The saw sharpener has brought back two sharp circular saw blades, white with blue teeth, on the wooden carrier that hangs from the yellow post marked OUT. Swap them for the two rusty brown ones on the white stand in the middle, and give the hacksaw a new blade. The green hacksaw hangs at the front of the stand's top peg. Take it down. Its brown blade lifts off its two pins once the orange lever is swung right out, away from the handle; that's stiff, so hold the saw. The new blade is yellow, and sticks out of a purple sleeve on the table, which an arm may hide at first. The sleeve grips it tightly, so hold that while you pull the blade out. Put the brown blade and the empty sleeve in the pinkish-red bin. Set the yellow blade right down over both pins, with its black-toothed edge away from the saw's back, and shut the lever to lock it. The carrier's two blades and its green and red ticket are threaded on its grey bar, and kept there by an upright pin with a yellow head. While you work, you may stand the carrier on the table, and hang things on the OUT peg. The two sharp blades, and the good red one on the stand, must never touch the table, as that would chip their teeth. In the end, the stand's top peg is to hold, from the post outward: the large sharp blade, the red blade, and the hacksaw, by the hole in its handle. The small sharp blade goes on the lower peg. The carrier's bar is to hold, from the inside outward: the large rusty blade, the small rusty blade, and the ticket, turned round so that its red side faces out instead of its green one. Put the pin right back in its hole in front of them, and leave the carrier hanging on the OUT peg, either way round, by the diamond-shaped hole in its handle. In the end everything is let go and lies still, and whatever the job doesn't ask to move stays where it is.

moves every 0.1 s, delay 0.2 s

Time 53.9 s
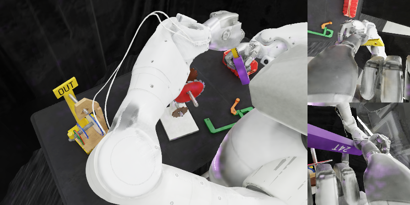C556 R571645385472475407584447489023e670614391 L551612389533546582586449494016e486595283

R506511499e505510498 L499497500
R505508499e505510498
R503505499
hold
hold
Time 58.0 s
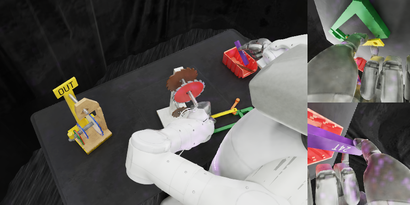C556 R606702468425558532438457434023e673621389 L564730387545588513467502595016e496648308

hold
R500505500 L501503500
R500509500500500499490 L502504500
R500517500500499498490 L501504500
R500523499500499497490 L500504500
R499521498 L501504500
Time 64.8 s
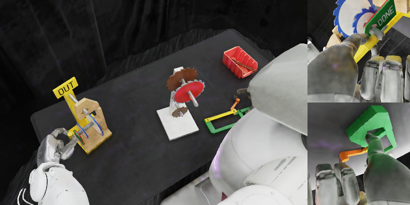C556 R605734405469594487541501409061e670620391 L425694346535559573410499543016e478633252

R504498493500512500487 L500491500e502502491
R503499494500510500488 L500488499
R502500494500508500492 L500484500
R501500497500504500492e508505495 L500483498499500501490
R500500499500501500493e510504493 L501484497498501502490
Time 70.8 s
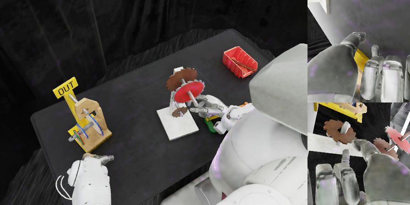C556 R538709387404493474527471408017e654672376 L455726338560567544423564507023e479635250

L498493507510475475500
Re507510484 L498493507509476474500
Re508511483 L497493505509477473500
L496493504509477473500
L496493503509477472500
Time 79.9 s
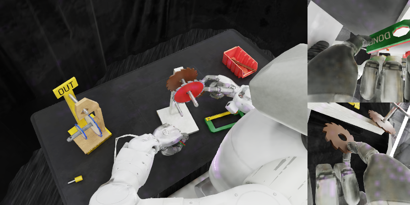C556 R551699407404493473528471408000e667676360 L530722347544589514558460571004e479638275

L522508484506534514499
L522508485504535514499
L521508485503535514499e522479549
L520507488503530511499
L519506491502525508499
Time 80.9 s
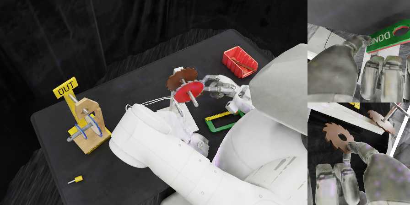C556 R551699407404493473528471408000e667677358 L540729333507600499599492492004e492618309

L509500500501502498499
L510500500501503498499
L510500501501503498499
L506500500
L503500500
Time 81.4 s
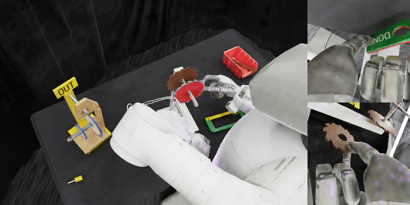C556 R552699407404493473528471408000e667677358 L542729334508600499599492490004e492618309

L502500500
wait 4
L500505500
L500509500
L500508500e511497512
L500506500e514493515
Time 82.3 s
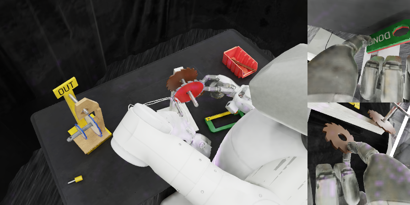C556 R552699407404493473528471408000e667677358 L542731334509600500599491489004e493619310

L500503501
L500502501
L500501501500499500522e508495507
L500500500500499500522e509494508
L500500501500500500513
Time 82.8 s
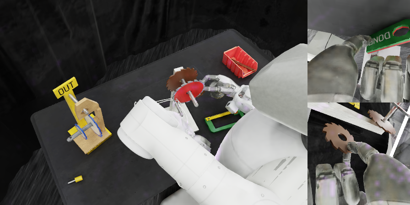C556 R552699407404493473528471408000e667677358 L542733333509600499599491490009e497618314

hold
L499494500
L499488500
L498480501
L497474501
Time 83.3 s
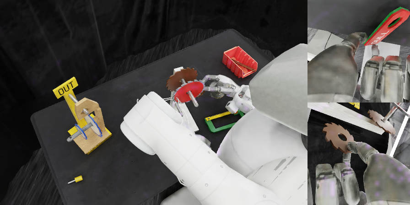C556 R552699407404493473528471408000e667677358 L542730334509600499599491490022e498615315

L498479503498492499500
L500486504496484497500
L500488506494476496500
L500488508492468495500e492493488
L499489508490466494500
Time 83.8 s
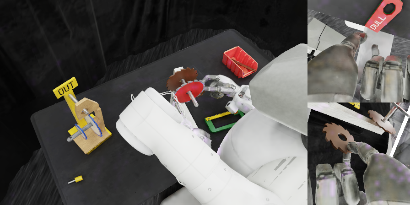C556 R552699407404493473528471408000e667677358 L543720335514599496598486513022e496608310

L499489509489466493500
L498489508486468490500
L496490509484469488500
L495492509483470487500
L494492508483470486500
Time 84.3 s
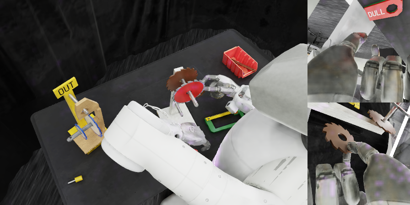C556 R552699407404493473528471408000e667677358 L542713339537592487568483572022e488609299

L490492507481472484500e480521468
L487492506480475482500e476534453
L486493505480475482500
L485494505480475481500
L482495505481476479500
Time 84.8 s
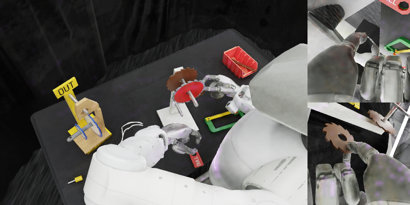C556 R552699407404493473528471408000e667677358 L539708342569571484525499597022e480620283

L481495504481478478500
L479496503480479477500
L480495504481479477500
L478497504481480476496
L476497504482481474500
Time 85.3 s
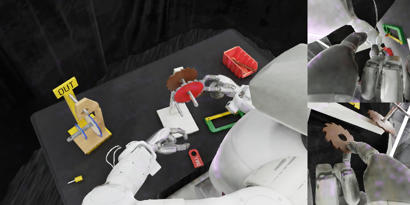C556 R552699407404493473528471408000e667677358 L528703345597526504486536592022e477633265

L476497503483481473500e503517477
L476497503484482473500e504517475
L474500502484482472500
L472501502485483472500
L471501501486483472500
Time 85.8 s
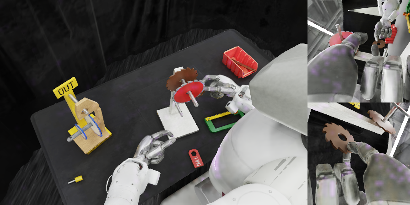C556 R552699407404493473528471408000e667677358 L513699347590479538486569571020e479639255

L471501501487483471500
L470502500487484470500e504504486
L469503498487484469500e504502485
L467505496487484469500
L467504496488485469500
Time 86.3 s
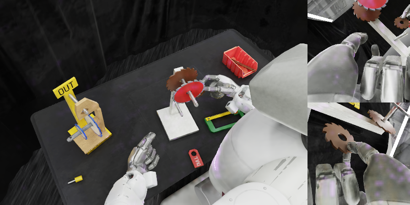C556 R552699407404493473528471408000e667677358 L495697347549449571512585552020e480640248

L467503495489486468500
L467503495489487468500
L467501495490488468500
L466501495491488467500
L467500497491488466500
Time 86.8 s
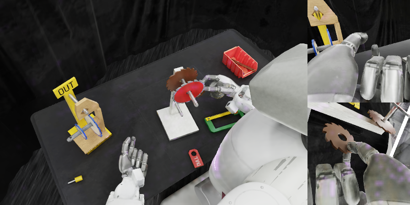C556 R552699407404493473528471408000e667677358 L474698344493452587548575545020e482636240

L468499499492489465500
L468498500493489465500
L468498501493489466500
L469498504493490467500
L470498507493491468500
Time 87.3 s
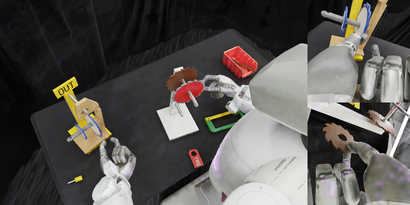C556 R552699407404493473528471408000e667677358 L454697342449485585575540553020e484633235

L477498507494493474500
L483498507496495479500
L489500506497497485500
L496500505498499491500
L500500504499500496500
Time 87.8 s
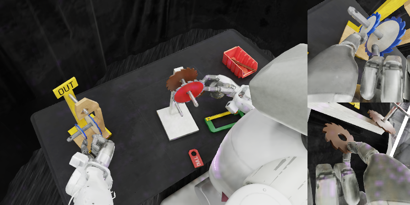C556 R552699407404493473528471408000e667677358 L440696343438519576578511562020e483631236

L503501504
L504501503
L504501503
L504501503
L504501503
L503500502
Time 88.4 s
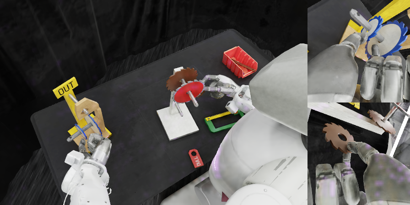C556 R552699407404493473528471408000e667677358 L439696344438522575578509562020e483631237

L502500501
hold
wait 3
L497500500499500501500
L494500501498499502500
L491501506
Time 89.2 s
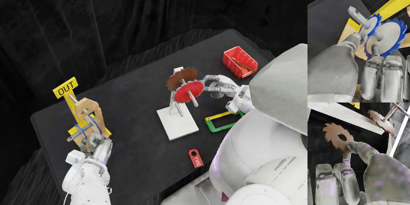C556 R552699407404493473528471408000e667677358 L439696344438522575578509562020e482631238

L489502510
L493503509
L496503506
L498501503500500501482
L500500501500500501482
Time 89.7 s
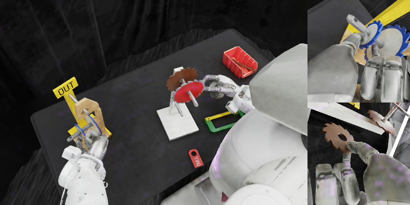C556 R552699407404493473528471408000e667677358 L435697348437522575578511562020e481632242

L500501500
Le501506498
L499499500e502506496
L500500497
L496498495
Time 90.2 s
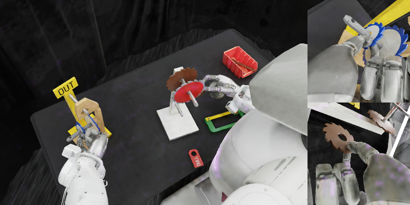C556 R552699407404493473528471408000e667677358 L435697348437521575578511562001e481633242

L491499491
L485498487
L482497483
L481497482
L481497482
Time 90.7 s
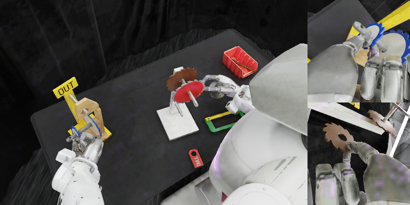C556 R552699407404493473528471408000e667677358 L430696343437522575578511562001e482633240

L483498483499501501500
L485500484498502501500
L493505484493505505500
L499509483488509510500
L502511481484512514500
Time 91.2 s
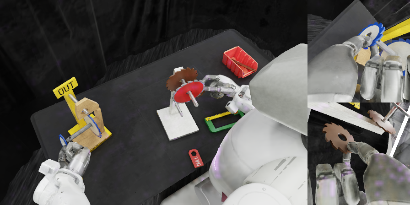C556 R552699407404493473528471408000e667677358 L422696334440523576580517558001e482632238

L504513479482515516500
L513513485483518518500
L521511492484521519500
L526511499486524521500
L530512506489526522500
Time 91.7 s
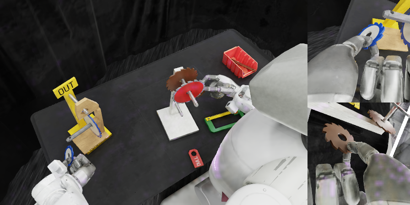C556 R552699407404493473528471408000e667677358 L429703326457533584580556519001e483631236

L532512512493527524500
L534511516495527525500
L534510519498527526500
L534509522502527526500
L536507523506526526500
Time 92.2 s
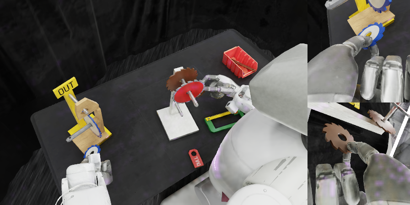C556 R552699407404493473528471408000e667677358 L448710333489532594544586475001e484631235

L537505524508526526500
L538503522511525526500
L541501521513525526500
L544499518514524525500
L546497516515524525500e499512507
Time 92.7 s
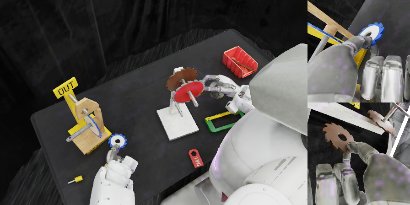C556 R552699407404493473528471408000e667677358 L469713345524520595484597483001e482633239

L547496514515524525500e499513508
L549496512515523525500
L549494513516523526500
L549494514516522526500
L548494517516521526500
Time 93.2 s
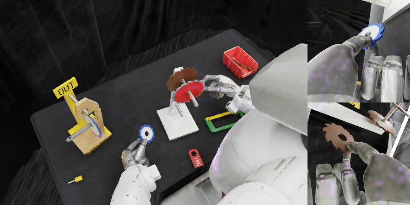C556 R552699407404493473528471408000e667677358 L495711352557516581441576527001e481638246

L547495520516520526500
L541497525515516523500
L536499529514514520500
L530500526511511516500
L524500522509508513500e505516520
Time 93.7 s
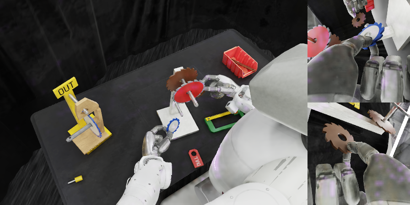C556 R552699407404493473528471408000e667677358 L518711364572529563431533564001e479644260

L516499516507505509500e505514510
L510500509504503504500
L505499505503501502500
L502498503
L501498502
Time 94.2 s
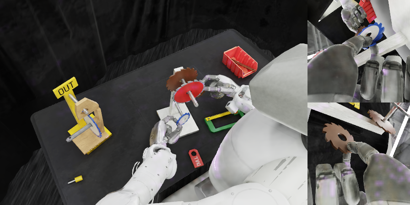C556 R552699407404493473528471408000e667677358 L525712370573535559433516573001e480648268

L501497501
L501497501
L501497501
hold
hold
hold
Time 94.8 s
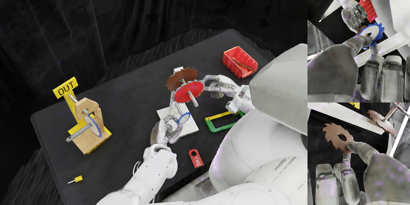C556 R552699407404493473528471408000e667677358 L525711370573534560433515573001e480648269

hold
L499500502501505500500
L499500503502509501500
L499498505503513502500
L498498506504517503500
L498498507504513502500e503507507
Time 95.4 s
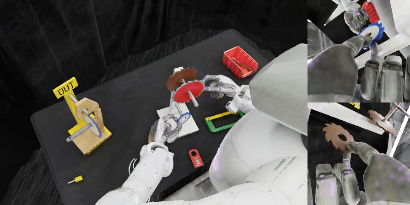C556 R552699407404493473528471408000e667677358 L525711371579533551443512581001e481649270

L498499507502509501500e504510503
L498502507500504501500
L498500510
L497500510
L497500510
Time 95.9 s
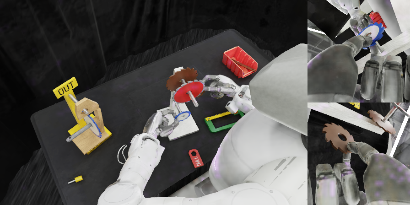C556 R552699407404493473528471408000e667677358 L523711376585534540455507589001e482652274

L495500515502494500500e505513499
L494500519504488501500e507517496
L494503518504487501500
L495501519504488501500
L496502513502493501500
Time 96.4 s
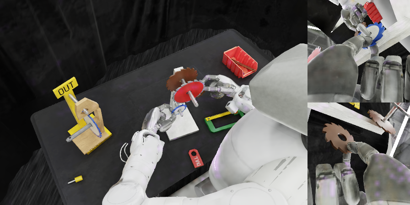C556 R552699407404493473528471408000e667677358 L520711384578533554443502582001e484656276

L498503508501497500500
L499502504
Le502505497
Le501504497
hold
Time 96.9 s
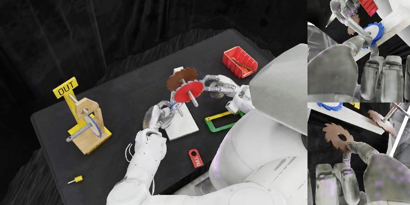C556 R552699407404493473528471408000e667677358 L519712388574532560437500578001e486659278

hold
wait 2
R499502494501500500500 L499500501499500500516
R498503489502499500500 L499500501499500500516
R494505477504498500500 L500499500500500500509
R491508466506498500500
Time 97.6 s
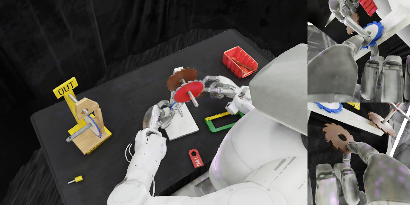C556 R551700405404493472528473408000e667678357 L519712388573532560437501577013e486659277

R492510456507498501500 L496498496
R494509449508497501500 L491496492e499502487
R488508457508497501500 L487495491501500501500e499502484
R482507468507499502500 L486497490
R476504480507501501500 L482497497501497503500
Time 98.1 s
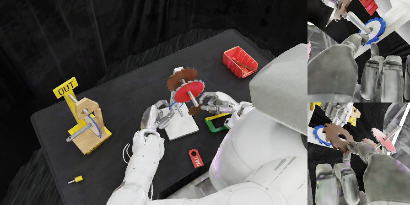C556 R546705382406496467533486407000e665681351 L515711386573532560437500577014e486659274

R471503489507502501500 L477498504501494505500
R478501496504502501500 L481498505501495504500
R487500500502501501500 L487498504501496503500
R494500501 L494499502
hold
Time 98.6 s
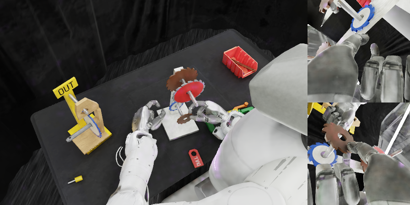C556 R535707376405498469531496405000e657686349 L506709386566535566431494572014e485658271

hold
hold
R499500503
R498500507
R497499508
R497499509
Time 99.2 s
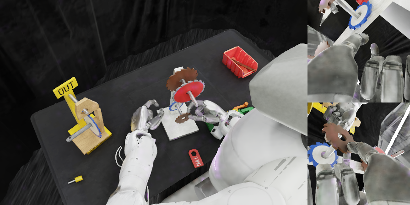C556 R534706377405498469531496405000e655686349 L506709386566536566431494572014e485658271

R497500509
R497500509
R497500507500503500500
R498500504500508500500
R499501503500513500500
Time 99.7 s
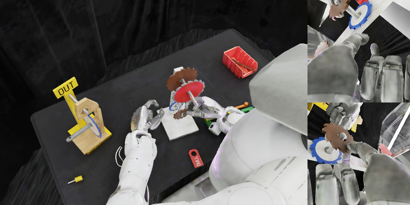C556 R533706382404498471529496404000e653687350 L506709386566536566431494572014e485658271

R499501503499516500500
R498502503499511500500
R498502504500504500500
R499501503
hold
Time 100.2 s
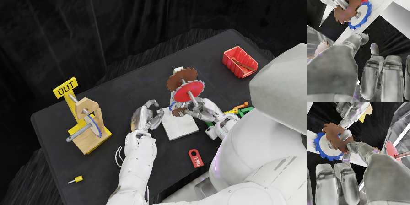C556 R532707384401498490510496401000e651689345 L506709386566536566431494572014e485658271

hold
hold
R500500500500500500516
R500500500500500500516
R500500500500500500510
hold
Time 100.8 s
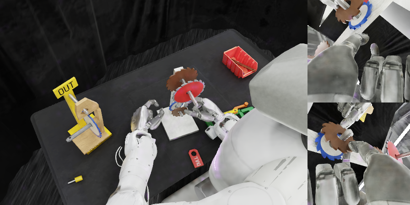C556 R532707384401498490510496401012e651689345 L506709386566536566431494572014e485658271

R506500501
R511500501
R516498501500499500500
R519495501501498499500
R516484500502494499500
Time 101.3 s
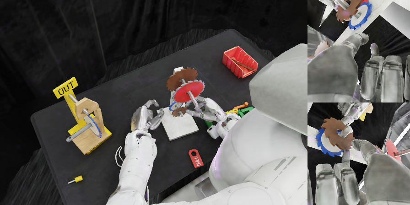C556 R536706385401497490510496401014e655687346 L506709386566536566431494572014e485658271

R512474500503491499500
R513462500504488498500
R514452498505486498500
R513452498505487498500
R512453497505488498500
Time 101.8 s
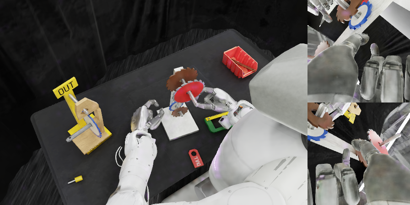C556 R544689384404501472528502404014e667679354 L506709386566536566431494572014e485658271

R507462497504490498500
R504470497503492498500
R501480497502494498500e506484516
R499489498501496499500e502490512
R499495499
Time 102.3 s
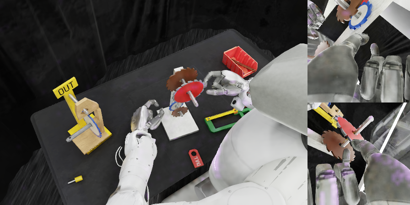C556 R547670383410506456544507411014e675668363 L506709386566536566431494572014e485658271

hold
hold
hold
R497501498
R494501496
R489501494
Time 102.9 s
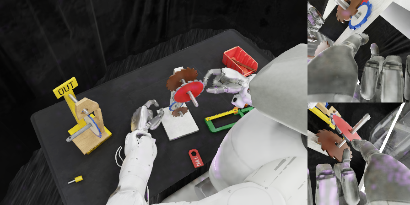C556 R546669382411506455546508411014e675667366 L506709386566536566431494572014e485658271

R486502493
R489501495
R493500497
R497500499500501500485
R499500500500501500485
